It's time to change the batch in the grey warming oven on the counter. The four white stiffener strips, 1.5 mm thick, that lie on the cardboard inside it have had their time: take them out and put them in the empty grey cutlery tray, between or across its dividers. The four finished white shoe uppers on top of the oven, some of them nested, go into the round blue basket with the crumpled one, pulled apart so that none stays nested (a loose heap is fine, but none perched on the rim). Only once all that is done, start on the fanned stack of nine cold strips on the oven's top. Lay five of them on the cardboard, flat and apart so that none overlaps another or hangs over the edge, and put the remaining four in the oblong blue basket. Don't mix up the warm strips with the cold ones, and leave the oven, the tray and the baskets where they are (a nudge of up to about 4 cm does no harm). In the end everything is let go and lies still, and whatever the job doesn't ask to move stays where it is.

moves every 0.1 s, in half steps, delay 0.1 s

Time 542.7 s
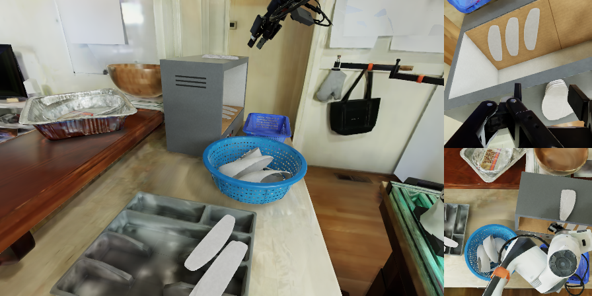C526 R528507472453583530436491424052e637448364

R350508576502478515500
R367526569501484511500
R386530562502488508500
R413530554503494505500
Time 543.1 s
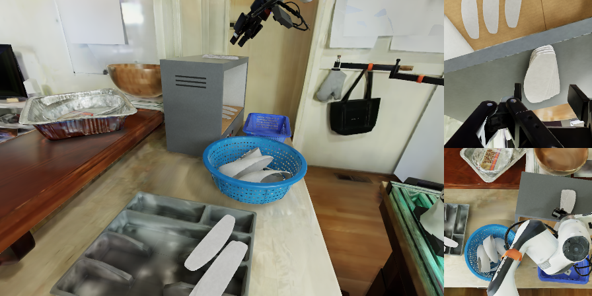C526 R511508478445580524446487417052e627453373

R431530548
R449520540
R461510536
R469502531
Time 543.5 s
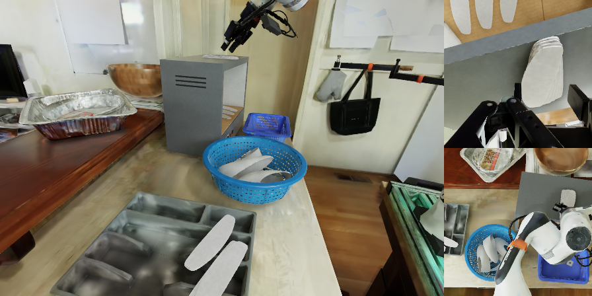C526 R504513480444580522448487416052e621457378

R473496529
R476496527
R476498527
R476500527
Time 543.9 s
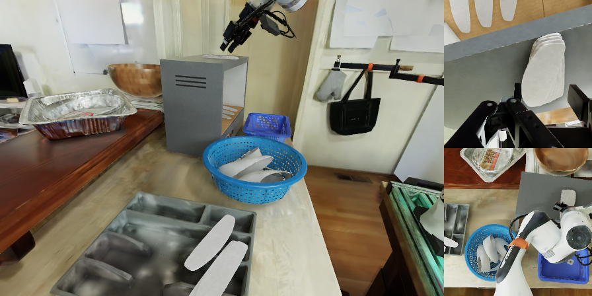C526 R503513481444580522448487416052e620458379

R480500525
R484500521
R490498515
R497496506
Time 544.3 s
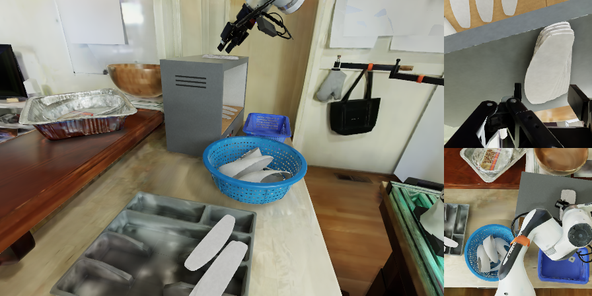C526 R501514484443579523448487416052e618460381

R501496502
R503496498
R505498497
R504500495
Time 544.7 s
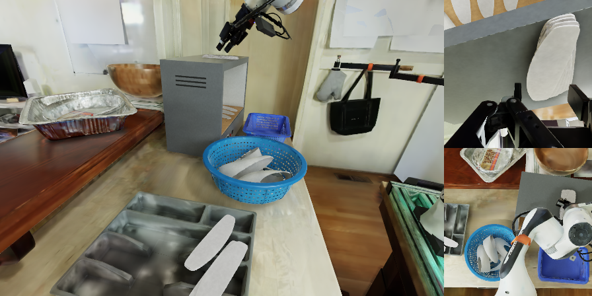C526 R500513485443578524448487416052e618461382

R504500495
R504500495
R504500495
R504500495
R504500495
R504500495
R504500495
R504500495
R504500495
R504502495
R502502496
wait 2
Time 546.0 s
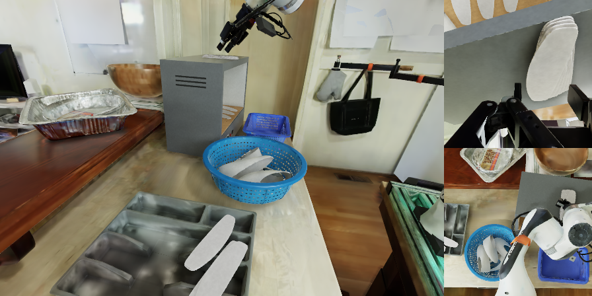C526 R500513484443579524448487416052e618460381

R498506501
R497512502
R497514502
R495514503
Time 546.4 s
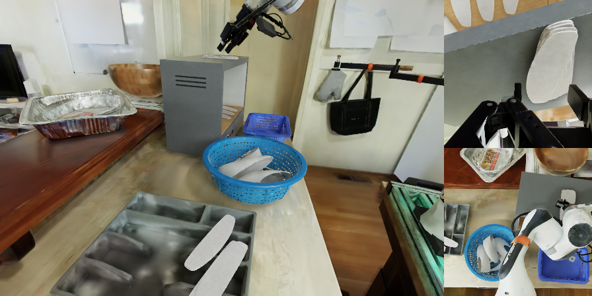C526 R501514484443579523447487416052e618460381

R495512503
R493512504
R493512504
R492512502
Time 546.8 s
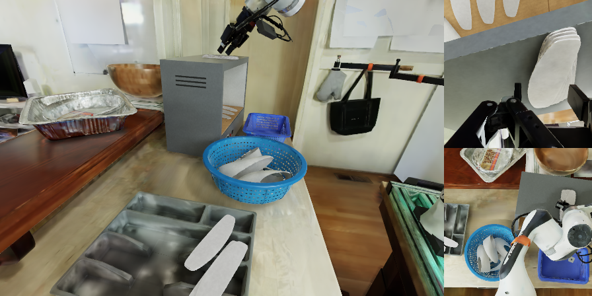C526 R501516484443579523447487416052e618460381

R492510502
R490510503
R490506503
R491504505
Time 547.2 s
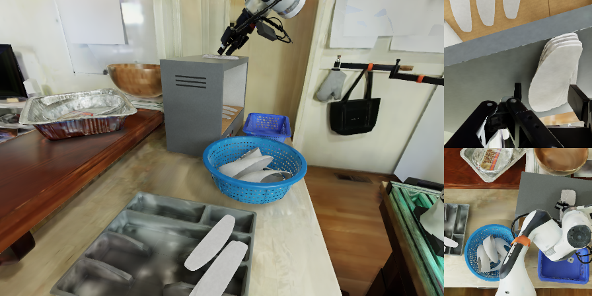C526 R501517484443579523447487416052e618460381

R491502505
R491502505
R491502505
R491504505
R493504504
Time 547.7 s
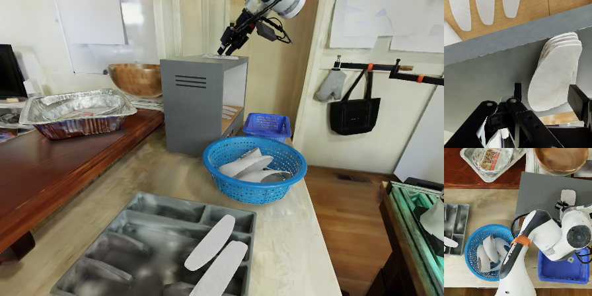C526 R501517484443579524447487416052e618460381

R494502506
R496500505
R496498505
R497496502
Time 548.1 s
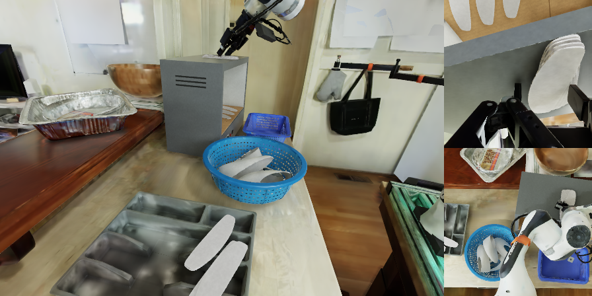C526 R501518484443579524447487416052e618460381

R497496502
R497498502
hold
hold
hold
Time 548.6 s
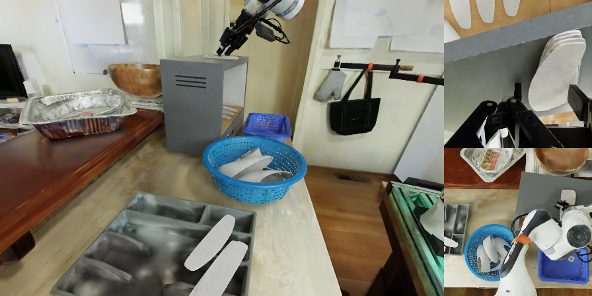C526 R500517485443578524447487416052e617461382

R502500499499498498484
R502500499499498498484
R502500499499498498487
R503502498
